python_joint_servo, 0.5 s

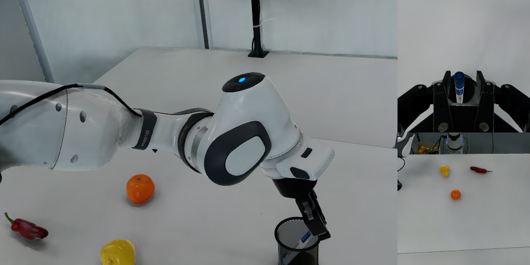R joints -15 28 -19 -91 -4 138 31, 641 -414 122, 17 -31 -94, -85 -53 2, 44. Camera 48 -620 757, 66 52 -54, 54 -83 -14
arm.servo_j([-0.255, 0.487, -0.330, -1.595, -0.071, 2.410, 0.535])
arm.gripper.move(0.044)

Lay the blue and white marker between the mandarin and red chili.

arm.servo_j([-0.266, 0.486, -0.315, -1.594, -0.034, 2.410, 0.500])
arm.gripper.move(0.000)
